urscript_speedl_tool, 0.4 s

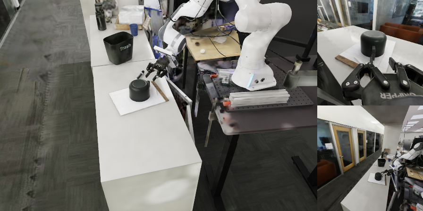R -53 901 1258, -57 34 -74, -80 -2 61, 54. Camera 957, 0 67 74, 100 0 0

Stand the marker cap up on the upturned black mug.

speedl(in_tool([-0.042, 0.174, -0.048, 0.29, -0.67, -0.16]), a=5)
rq_move(100)
